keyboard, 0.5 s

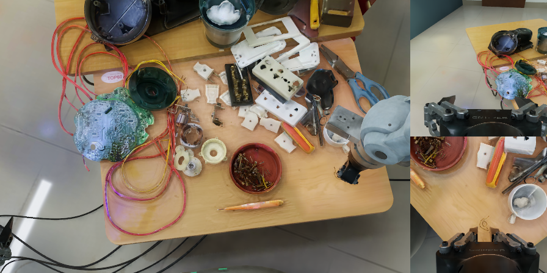R 284 1038 233, 0 100 0, 54 0 84, 21. L -359 825 120, 7 59 80, 99 4 -11, 104. Camera 1073, 0 96 29, 100 0 0

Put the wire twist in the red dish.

R> f15 w1
